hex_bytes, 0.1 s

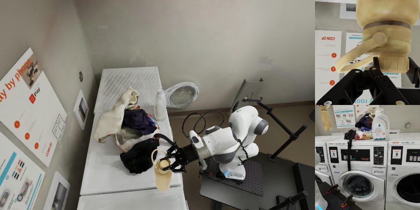R 30 766 351, -88 44 -19, 21 1 -98, 42. Camera 1170, 0 72 69, 100 0 0

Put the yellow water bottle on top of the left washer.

8238978397C57FF7F1F74
